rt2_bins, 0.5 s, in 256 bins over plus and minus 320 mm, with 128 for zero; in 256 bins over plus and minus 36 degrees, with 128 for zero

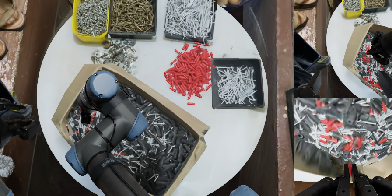R 473 185 165, -1 30 -95, -100 -2 0, 6. L 378 300 424, 48 -3 -88, -4 -100 1, 88. Camera 233 -46 1350, 24 3 -97, 11 -99 0

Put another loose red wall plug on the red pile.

0 156 104 137 118 122 155 255 128 128 128 128 128 128 0
